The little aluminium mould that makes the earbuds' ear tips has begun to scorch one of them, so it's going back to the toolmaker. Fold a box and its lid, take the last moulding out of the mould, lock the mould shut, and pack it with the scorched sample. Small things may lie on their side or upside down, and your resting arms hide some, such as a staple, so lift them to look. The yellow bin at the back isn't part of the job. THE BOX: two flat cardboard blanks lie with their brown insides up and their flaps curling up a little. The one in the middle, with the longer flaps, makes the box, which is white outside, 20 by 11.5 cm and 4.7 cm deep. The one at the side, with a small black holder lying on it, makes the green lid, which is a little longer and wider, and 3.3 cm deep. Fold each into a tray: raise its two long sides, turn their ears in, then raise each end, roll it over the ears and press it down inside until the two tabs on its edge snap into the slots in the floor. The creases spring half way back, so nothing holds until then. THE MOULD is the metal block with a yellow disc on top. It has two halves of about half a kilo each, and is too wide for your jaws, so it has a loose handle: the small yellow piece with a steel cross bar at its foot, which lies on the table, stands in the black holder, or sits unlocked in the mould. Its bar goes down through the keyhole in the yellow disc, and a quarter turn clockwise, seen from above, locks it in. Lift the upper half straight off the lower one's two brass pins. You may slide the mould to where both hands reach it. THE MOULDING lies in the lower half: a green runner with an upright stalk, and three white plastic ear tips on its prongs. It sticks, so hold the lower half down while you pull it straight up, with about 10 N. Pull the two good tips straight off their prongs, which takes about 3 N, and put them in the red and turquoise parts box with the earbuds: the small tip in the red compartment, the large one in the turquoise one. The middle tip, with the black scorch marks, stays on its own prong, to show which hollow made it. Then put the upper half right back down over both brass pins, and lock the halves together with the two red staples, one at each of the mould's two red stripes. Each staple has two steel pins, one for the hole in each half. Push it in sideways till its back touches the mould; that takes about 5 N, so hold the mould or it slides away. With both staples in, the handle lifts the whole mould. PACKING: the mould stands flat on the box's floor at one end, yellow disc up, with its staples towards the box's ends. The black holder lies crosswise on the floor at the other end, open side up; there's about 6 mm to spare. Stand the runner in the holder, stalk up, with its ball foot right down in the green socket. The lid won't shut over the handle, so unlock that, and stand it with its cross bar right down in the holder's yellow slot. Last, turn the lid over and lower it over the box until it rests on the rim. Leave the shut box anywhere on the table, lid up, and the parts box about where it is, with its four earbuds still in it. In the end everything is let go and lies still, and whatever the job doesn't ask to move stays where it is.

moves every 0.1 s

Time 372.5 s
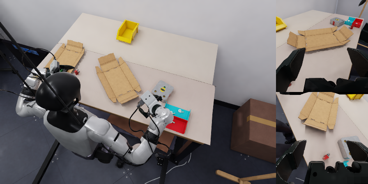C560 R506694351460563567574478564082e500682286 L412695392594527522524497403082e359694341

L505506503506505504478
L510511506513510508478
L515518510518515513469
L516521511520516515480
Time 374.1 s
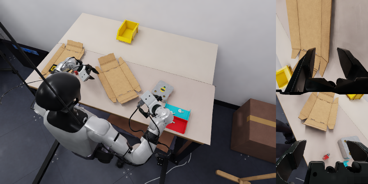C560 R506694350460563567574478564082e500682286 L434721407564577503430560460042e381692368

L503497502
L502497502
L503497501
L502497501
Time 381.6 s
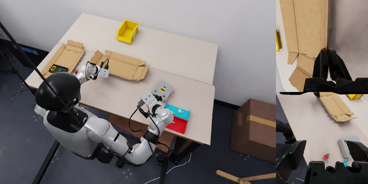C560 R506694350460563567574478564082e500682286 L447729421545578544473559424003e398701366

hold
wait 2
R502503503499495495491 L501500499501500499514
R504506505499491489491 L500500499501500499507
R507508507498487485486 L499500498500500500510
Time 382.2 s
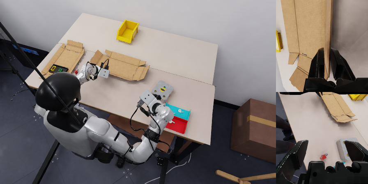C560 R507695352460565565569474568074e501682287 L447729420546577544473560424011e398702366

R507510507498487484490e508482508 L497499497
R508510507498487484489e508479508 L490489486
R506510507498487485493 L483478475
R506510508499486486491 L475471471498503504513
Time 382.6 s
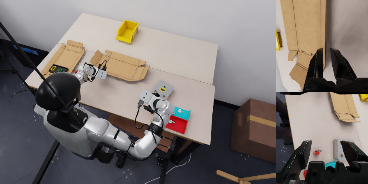C560 R509698355464574557549463579058e504676291 L444725415545578543471558424017e393702364

R508510508498487484494 L473470471495506507513
R508511506497487484500e505487513 L465484471489511513529
R508511505497487484500e505485512 L461499468484514516522
R508510505497487484500 L453508465480519522516e460469506
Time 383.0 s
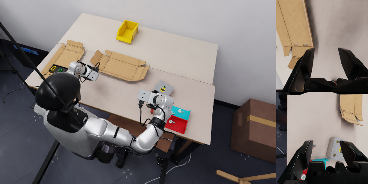C560 R511701357470581550527457586053e506673296 L431719405535589528453543423048e384697365

R507511506498487485500 L450510463477522524505e457454508
R508511506498487484500 L447511460475523526500
R508511505497487484500 L450514457472522525500
R508510506497487484500e502494514 L462511469482501508500
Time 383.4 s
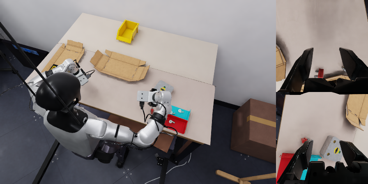C560 R513703360478586545504454589053e506673302 L413722394510600500427507432051e371682366

R509510506497487484500e502492513 L474508481492479491500
R509511505497487484500 L485505489501464480500e467482469
R508511505498487484500 L490497499507460478500e471478468
R508510507498487484500 L490495501508460478500
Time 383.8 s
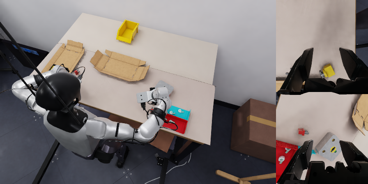C560 R516706363488591541481458589053e507672306 L405726388526596504459515410051e360675356

R508508508498487484500 L491495502507460477500
R509508508498487484500 L490492507509459477500
R509508506498487484500e500496510 L490489511511459478500
R509507507498487484500e500495510 L489489511511459479500
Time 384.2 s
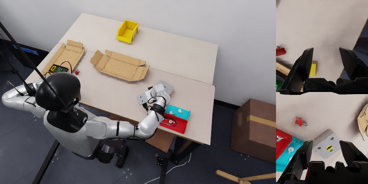C560 R518709365497592539462463585053e507672310 L402727386542588523505524403051e354676344

R508507507498487483500 L485491510511460481500
R508508507498487484500 L481496506508460481500
R508507509498486484500 L478499502507460482500
R508506510499486484500 L477500500506461482500
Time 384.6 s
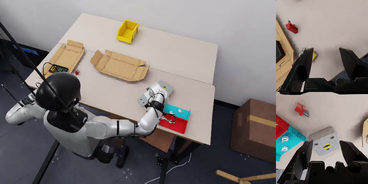C560 R521712368510592538440475576053e507672314 L397725388542570558561525425051e357691327

R509506509499487483500 L477502498505461483500
R509506508499487483500 L477503497504462483500
R507504511499485483500 L478504495504462482500
R506503512499484483500 L478504494504462482500e533516467
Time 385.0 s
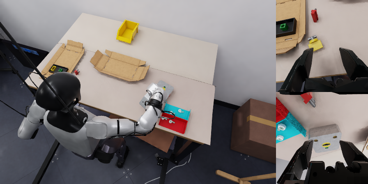C560 R524715370521590538426489566053e506673316 L390725389525556579593510464051e368701313

R506504512499485482500 L479504494504462482500e535513471
R504501508500490487500 L487503495502476488500
R502498506501494493500 L494503495500489495500
R500498503500498498500 L499502496
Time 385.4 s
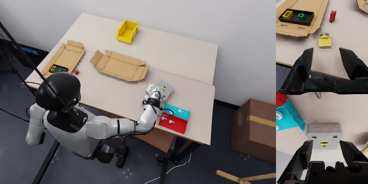C560 R525716372527587540419498558053e506674317 L386725388509550586600498490051e376705308

R501498502 L500503495
R500497503 L500503496
R500497503 L499503496
R500498502 L500503496
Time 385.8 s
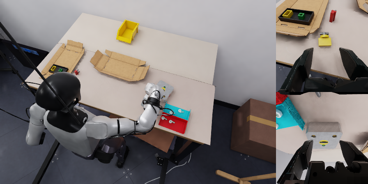C560 R525715373527587540418499557053e506674318 L386726388509551586600498491051e376705307

L500502497
hold
hold
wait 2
R506507507501499500500
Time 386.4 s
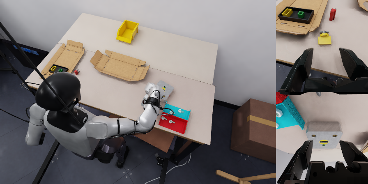C560 R525715374527587541418499557053e506674318 L386726387509551585600498491051e376704307

R510513512501498499500
R512513510
R512513505
R509512505
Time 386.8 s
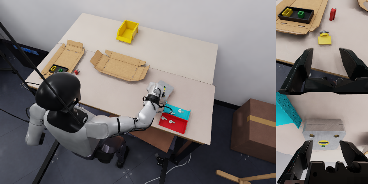C560 R528719377527587542417499556053e504674322 L386726387509552585600498491051e376704307

R507512505499499499500
R506510503
R505509502
R504509502
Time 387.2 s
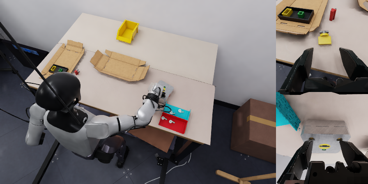C560 R529723379527587542416500555053e503675325 L386726387509552585600498491051e376704307

R503506502
R502506500
R501506500
R500506501
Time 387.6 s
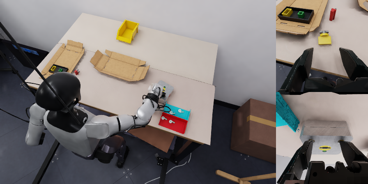C560 R530724379527586542417500555053e503675325 L386726387509552585600498491051e376704307

R500506499500500500480
R500505498500500500480
R499504498499500500484
R499505498499500500484
R500505498499500500484
R499505498
R499505498
R499504498
R499505498
R499505498
R499505498
R499505498
R499505498
R484505494499498501490
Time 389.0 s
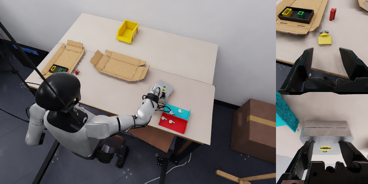C560 R530725379528586543417500556050e503676324 L386726387509552585600498491051e376704307

R469505489499497501490
R455504487499495501490
R443504487498492503486
R438506489498490504487
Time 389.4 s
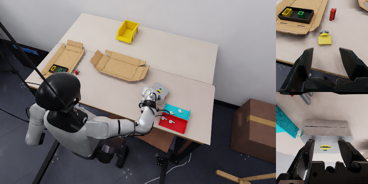C560 R521724375533584543418503557047e504680317 L386726387509552585600498491051e376704307

R436506490499489505487
R437506490499489505488
R438507490499490506493
R441508488497490505500
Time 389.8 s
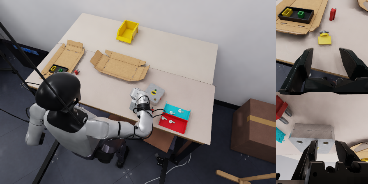C560 R507723374529584545414502550034e504683314 L386726387509552585600498491051e376704307

R500500500500500500500
R500500500500500500500
R525496501500505495500
R502502498
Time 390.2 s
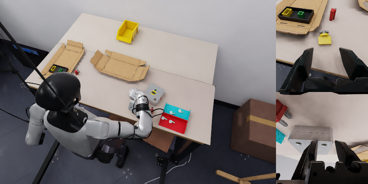C560 R506724373529585545413503550034e503684314 L386726387509552585600498491051e376704307

hold
hold
hold
hold
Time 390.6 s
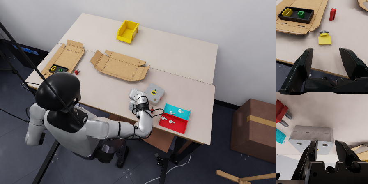C560 R507724373529585545414503550034e504684314 L386726387509552585600498491051e376704307

R499492498
R499483496499500501500
R503483496495500505519
R507487499492501508519
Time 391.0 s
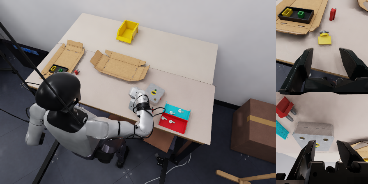C560 R507719373528586543413503550047e504681316 L386726387509552585600498491051e376704307

R520492497482503515511
R530495493473505520500
R522499491479504516500
R509508485486503510500
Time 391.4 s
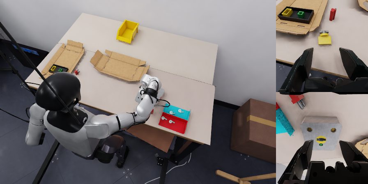C560 R515716374514596523415500553052e502672329 L386726387509552585600498491051e376704307

R505508487494501503500
R501502496
hold
hold
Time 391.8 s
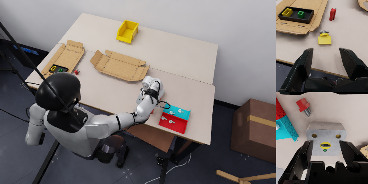C560 R515718371513597519415500553052e502672329 L386726387509552585600498491051e376704307

hold
hold
hold
hold
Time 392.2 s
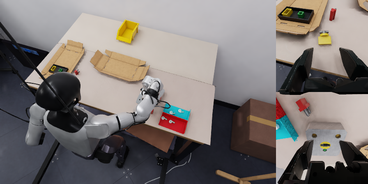C560 R515717372513597519415500553052e502672329 L386726387509552585600498491051e376704307

hold
R501507503
R502512505500500501500
R504515506
R504510503
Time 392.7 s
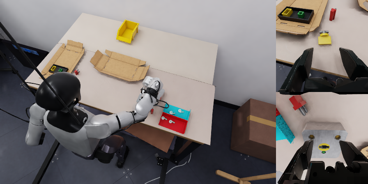C560 R515720373511597520415499553052e501673331 L386726387509552585600498491051e376704307

R503509501
R501508501
R500509501
R501508500e500497500
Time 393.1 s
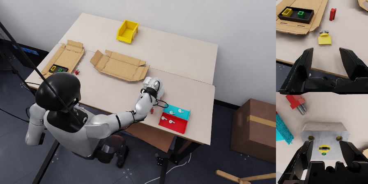C560 R516723374511597520415499553052e500673332 L386726387509552585600498491051e376704307

R501510499e501497500
R501510498
R499510500
R499505500500499500488
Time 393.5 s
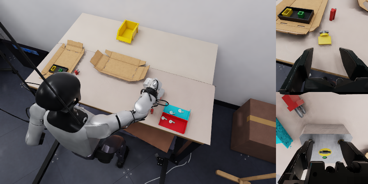C560 R516725374511597520416498554051e501672332 L386726387509552585600498491051e375704307

R500504499499499499488
R499504500499499500492
R499504499499499500492
R499504499499500500492
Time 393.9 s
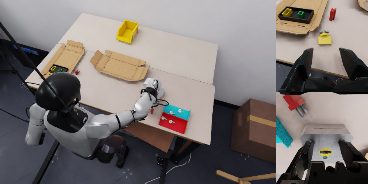C560 R516725374511597520415498553050e501672332 L386726387509552585600498491051e375704307

R498504500
R499504499
R498504499
R498504500
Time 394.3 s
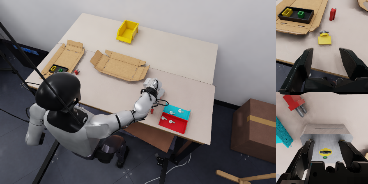C560 R516725374511597520416499554049e501672332 L386726387509552585600498491051e375704307

R499504499
R499504499
R499504499
R499504499
R494504498
R490505497
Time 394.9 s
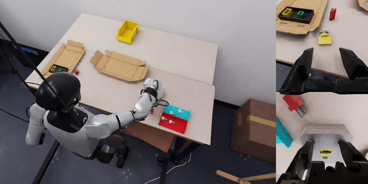C560 R516725374512597520416499555049e501673331 L386726387509552585600498491051e375704307

R484504497
R478504496499497501490
R473505494499495503490
R468505494499493504490
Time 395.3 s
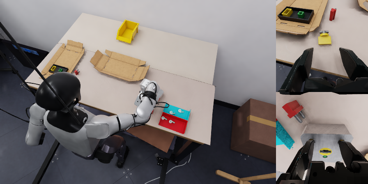C560 R513725372516597520418502557048e502675327 L386726387509552585600498491051e375704307

R466505494499493504490
R464505494499492504490
R463505494500492505490
R463505494500493505490
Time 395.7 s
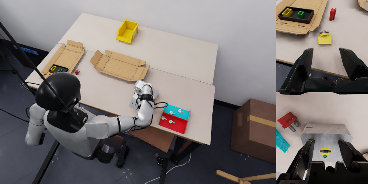C560 R507724371515597520416502554048e503677323 L386726387509552585600498491051e375704307

R461505493499493505490
R459505493499492505504
R457505493499492505490e501501497
R457504493499492504493e500499499
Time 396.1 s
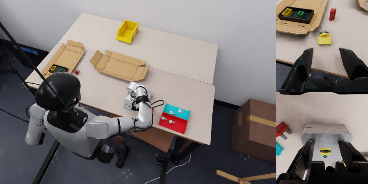C560 R497724369514597521414502550048e504678322 L386726387509552585600498491051e375704307

R456505493499492504494
R456504493499492505494
R457504494499492505490
R500500500500500500504
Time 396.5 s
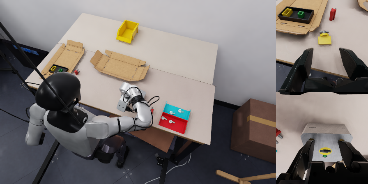C560 R488724368514597521412502547048e504678322 L386726387509552585600498491051e375704307

R500500500500500500500
R509501500
R507501500
R505501500
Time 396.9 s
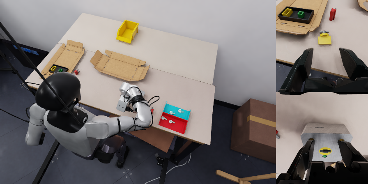C560 R488724368511597522410500544047e503678322 L386726387509552585600498491051e375704307

R505501500
R505501500
R500501501500501499500
R496500502500500499500
R489499504500498499500
R483499506500497500500e498494511
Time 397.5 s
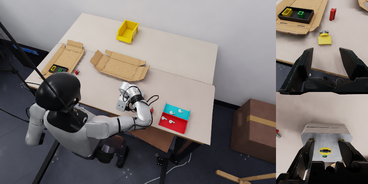C560 R487724369513597521410503544046e503678324 L386726387509552585600498491051e375704307

R477499507501495501500e497492513
R474500506500494502500
R476502504499495501500
R475501505500495501500
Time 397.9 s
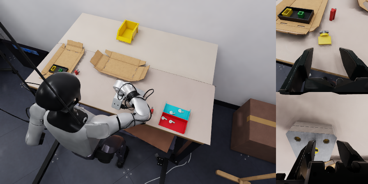C560 R480724371512597522408502539042e501677328 L386726387509552585600498491051e375704307

R500500500500500500500
R500500500500500500500
hold
R495501501
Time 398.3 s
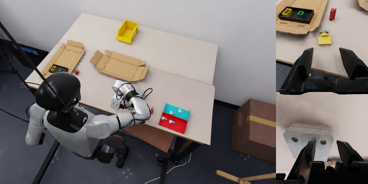C560 R479724371512597522408503539042e501677329 L386726387509552585600498491051e375704307

hold
hold
R502482500499505504514
R505465499498510507506
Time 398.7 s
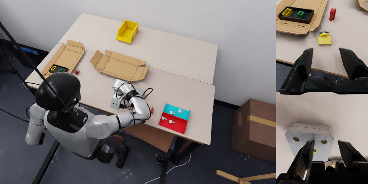C560 R480721371511597520409502541049e501675329 L386726387509552585600498491051e375704307

R513458499497522514509
R518463497496531519505
R521475497495537523500e508478484
R520482499495537524500e506481485
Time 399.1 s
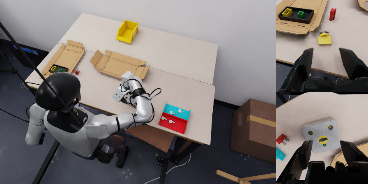C560 R487710370498599513430489571055e504669325 L386726387509552585600498491051e375704307

R521492498494537524500
R521498497493537524500
R523498498494538524500
R524498498495538523500
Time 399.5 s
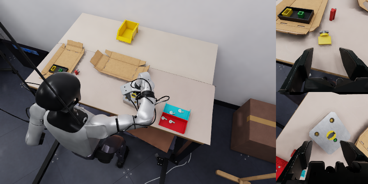C560 R494710368476597509472484595055e505667321 L386726387509552585600498491051e375704307

R524500499495539523500
R524501499495539523500
R525509500495539523500e501505496
R526515500495538522500e500509499
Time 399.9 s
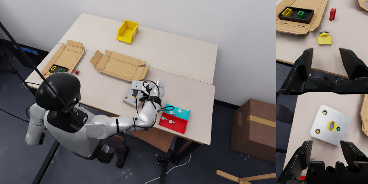C560 R502712367457589517519491598055e506670319 L386726387509552585600498491051e375704307

R522532499496532518500
R516543500497526515500
R506542502499515508500
R502535504500508503500
